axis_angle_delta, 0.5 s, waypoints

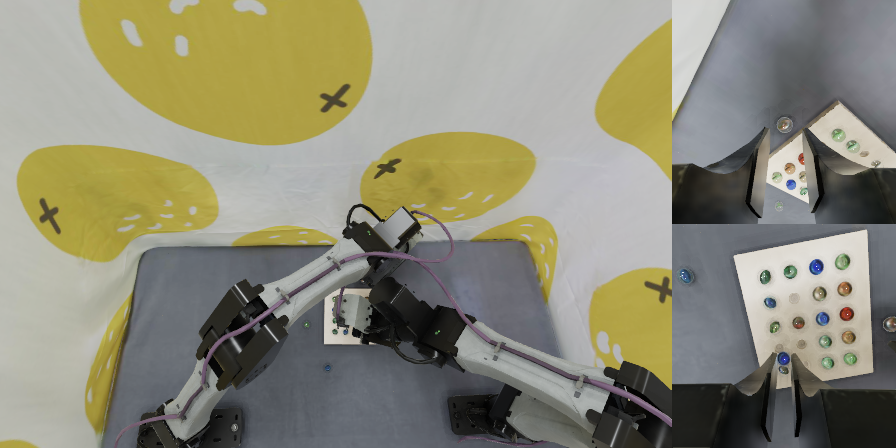R 175 -59 46, 16 56 -82, 97 -24 3, 12. L 297 -67 38, 19 -21 -96, -78 -63 -1, 30. Camera 66 26 851, 41 -3 -91, -5 -100 1

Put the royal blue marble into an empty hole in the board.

right position: 0.1 0.8 0.4; rotation: 0.75 -0.21 0.63 4.5; gripper: 0.0
left position: 0.1 0.1 -0.4; rotation: -0.60 0.75 -0.28 1.0; gripper: 3.0
